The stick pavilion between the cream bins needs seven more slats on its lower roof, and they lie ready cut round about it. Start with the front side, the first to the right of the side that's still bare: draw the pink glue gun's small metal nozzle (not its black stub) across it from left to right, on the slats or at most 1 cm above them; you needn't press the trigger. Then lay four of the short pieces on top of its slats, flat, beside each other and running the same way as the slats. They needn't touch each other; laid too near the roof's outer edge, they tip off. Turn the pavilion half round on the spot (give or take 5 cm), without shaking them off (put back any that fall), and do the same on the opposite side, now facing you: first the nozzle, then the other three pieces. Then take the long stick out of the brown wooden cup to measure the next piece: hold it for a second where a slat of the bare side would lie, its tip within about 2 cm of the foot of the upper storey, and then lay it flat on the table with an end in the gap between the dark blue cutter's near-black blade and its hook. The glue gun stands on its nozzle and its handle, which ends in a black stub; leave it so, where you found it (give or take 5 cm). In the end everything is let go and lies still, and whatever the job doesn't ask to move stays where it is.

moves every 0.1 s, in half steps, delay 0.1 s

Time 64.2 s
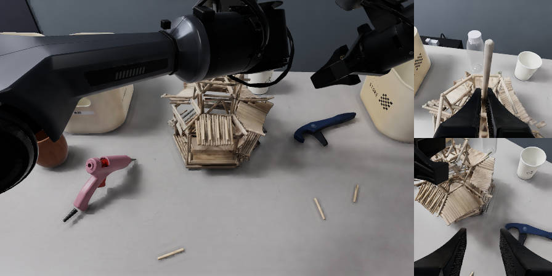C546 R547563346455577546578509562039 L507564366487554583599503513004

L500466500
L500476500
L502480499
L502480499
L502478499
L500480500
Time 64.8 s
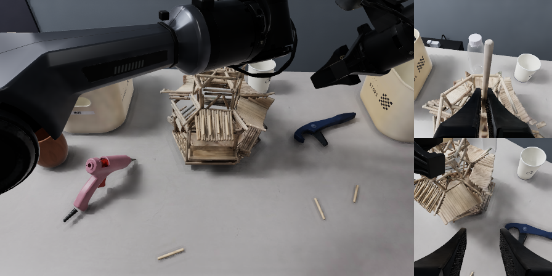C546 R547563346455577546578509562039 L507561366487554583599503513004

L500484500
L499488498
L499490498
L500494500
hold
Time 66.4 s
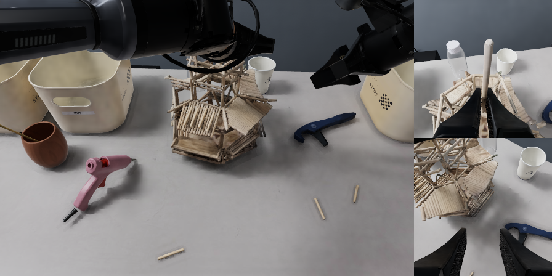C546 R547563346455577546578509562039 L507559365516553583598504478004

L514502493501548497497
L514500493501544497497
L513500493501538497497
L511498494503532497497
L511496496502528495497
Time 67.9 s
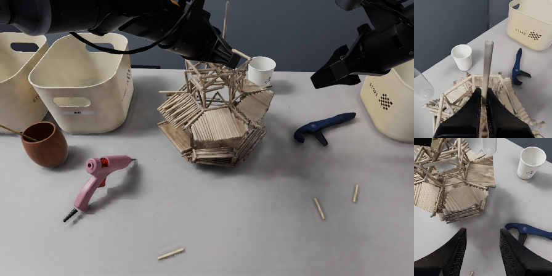C546 R547563346455577546578509562039 L508559362562555556564505423004

L504500499499542496497
L503504497499542496497
L505504496499542496497
L506504494497542497497
L506502494497538497497
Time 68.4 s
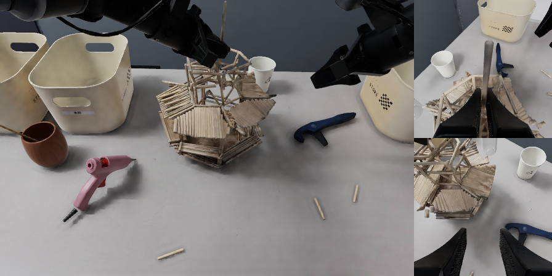C546 R547563346455577546578509562039 L508559361576555535538505408004

L504502494494534496497
L504502494494530496497
L504502494494526496497
L507512495496518495497
L507520495495510493497
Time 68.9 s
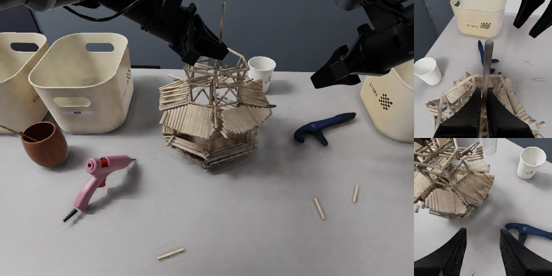C546 R547563346455577546578509562039 L508560360581556516516505401004

L506520500495506493497
L506520500494502494497
L506522500492500494497
L506522500492498494497
L506524500492498494497
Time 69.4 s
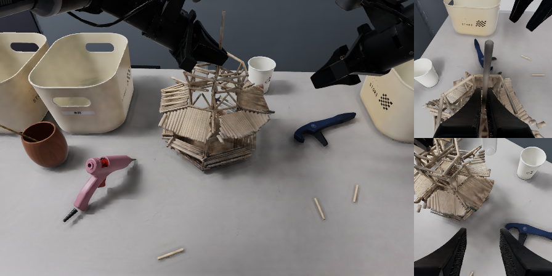C546 R547563346455577546578509562039 L508563360582556513512506401004

L506526500494498494497
L505520502493498492497
L505518502494496494497
L505518502494496496497
L505518502494496496497
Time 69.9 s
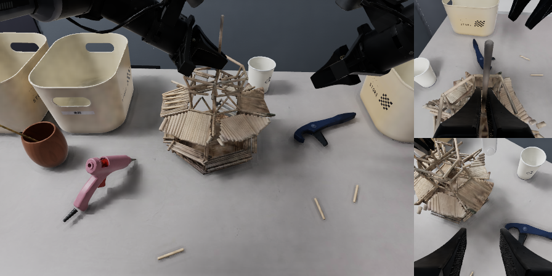C546 R547563346455577546578509562039 L508564360583555513512505401004

L505516502495498498497
L505518502495498498497
L505516502
L503514503
L503512501
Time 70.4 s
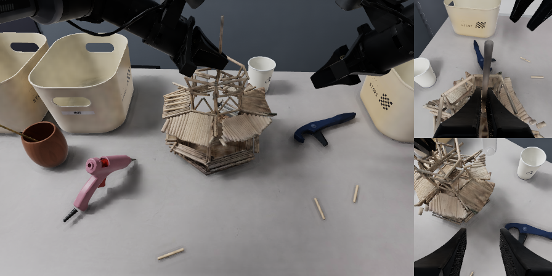C546 R547563346455577546578509562039 L508564360583553513513504401004

L502510499
L499510498
L499510498
L499508498
L499508498
L499506498
L499506498
L499506498
L499506498
L499506498
L500506500
L500504500
L499504498
L499504498
L500504500
L500504500
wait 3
R484498503503492503500 L500502500500500500514
R469496509506484504500 L500502500500500500508
R444492516509472507500 L500500500498500501523
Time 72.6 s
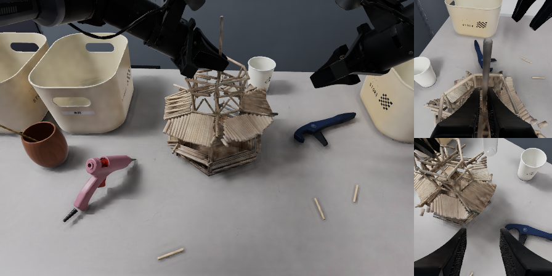C546 R547562347454576546577508563040 L508567361583554513513503401010

R427494522510466509500 L502480499501498497518
R414496522512460511500 L479468495501492497509
R411496523513458512500 L456456490501486497500
R413496523513458512500 L435450483500478500500
R414496522513460512500 L420444484501474502500
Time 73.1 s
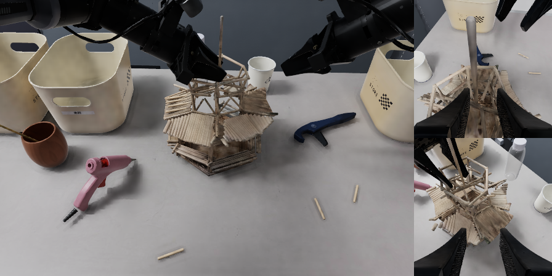C546 R533559352439568541560505580040 L505567358582556513514502401030

R434500513508468510500 L435452491501476502500
R438500511507470508500 L435476485498474505500
R436498512507468508500 L431496478493468511500
R442500510507472508500 L440502479493470511500
R450502507505476507500 L438510480494468513535
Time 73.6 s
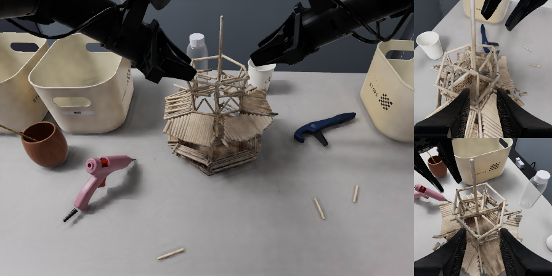C546 R520558356427560532541501591040 L492564352575562523529500404030

R455502505504480505500 L436518476494466513535
R463504504504484505500 L443516478495470510520
R475506500501488504500 L439514477496468512500
R485508499499494503500 L434512475496466512500
R490508497 L437508478498468511500
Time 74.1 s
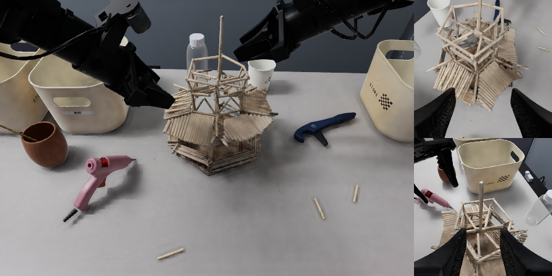C546 R514557358422557527531498595040 L480571345562572531546499411064

R490508497 L436514476496468512500
R490510497 L433518473496466512500
R490510497 L441518476495468510500
R495508498 L438518475498468511500
R497504499 L433518473498466511500
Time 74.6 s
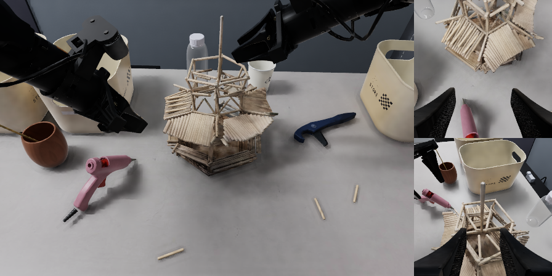C546 R513557358422557526530499595040 L468578338547580537562500422064

L436514474498468511500
L439516477498468511500
L444514480500470511500
L452512483499472509500
L459506487500476506500
